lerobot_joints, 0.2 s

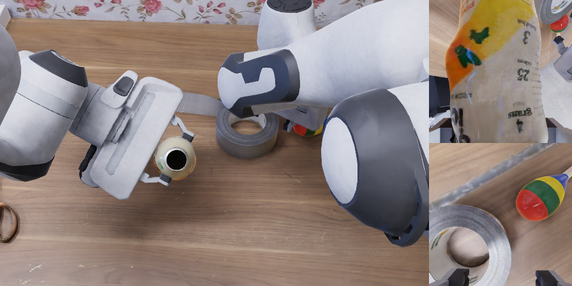R joints 8 40 4 -100 -4 139 90, 650 -112 95, -1 0 -100, -50 -87 0, 58. L joints -5 21 3 -125 -66 101 41, 477 61 199, -26 -88 -41, 77 -44 46, 66. Camera 26 -19 863, 59 2 -81, 4 -100 0
{"right_j1.pos": 8.3, "right_j2.pos": 39.8, "right_j3.pos": 4.5, "right_j4.pos": -99.7, "right_j5.pos": -4.3, "right_j6.pos": 139.1, "right_j7.pos": 89.7, "right_grip.pos": 74, "left_j1.pos": -5.2, "left_j2.pos": 20.8, "left_j3.pos": 2.9, "left_j4.pos": -124.6, "left_j5.pos": -65.8, "left_j6.pos": 101.5, "left_j7.pos": 41.5, "left_grip.pos": 85}

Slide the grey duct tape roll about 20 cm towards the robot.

{"right_j1.pos": 8.5, "right_j2.pos": 40.4, "right_j3.pos": 4.2, "right_j4.pos": -99.3, "right_j5.pos": -4.3, "right_j6.pos": 139.2, "right_j7.pos": 89.8, "right_grip.pos": 75, "left_j1.pos": -5.2, "left_j2.pos": 20.7, "left_j3.pos": 2.9, "left_j4.pos": -124.8, "left_j5.pos": -65.7, "left_j6.pos": 101.7, "left_j7.pos": 41.3, "left_grip.pos": 77}
